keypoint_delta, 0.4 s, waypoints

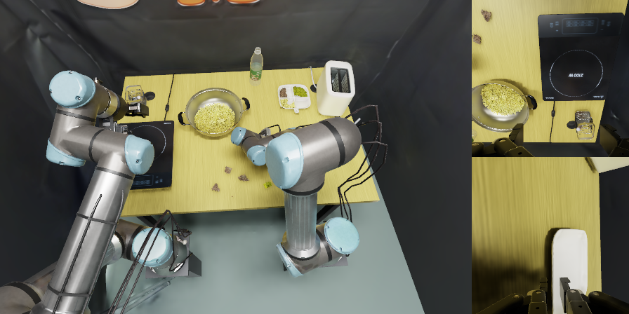R 255 1067 561, 81 58 1, 58 -81 0, 18. L -340 680 507, -2 89 45, -100 1 -5, 88. Camera 1096, 0 89 46, 100 0 0

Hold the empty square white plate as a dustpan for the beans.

R501507500503497500498504500
